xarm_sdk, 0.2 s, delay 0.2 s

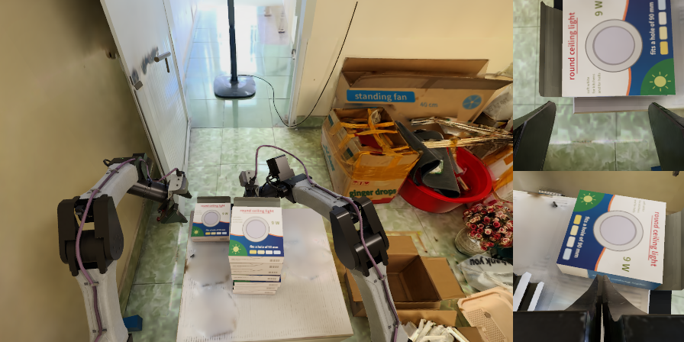R 420 59 92, -20 94 -29, 98 21 0, 0. L 436 226 89, 4 -82 -57, -100 0 -7, 86. Camera -60 16 835, 66 -2 -75, -1 -100 2
right.set_servo_cartesian([420.2, 59.4, 91.9, 179.7, -73.3, 102.3])
right.set_gripper_position(0)
left.set_servo_cartesian([436.2, 226.4, 88.5, -172.6, -55.0, -96.2])
left.set_gripper_position(845)

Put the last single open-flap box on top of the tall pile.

right.set_servo_cartesian([426.3, 52.6, 72.5, 185.9, -71.3, 94.6])
left.set_servo_cartesian([424.5, 235.8, 77.6, -180.5, -53.6, -89.3])
left.set_gripper_position(850)
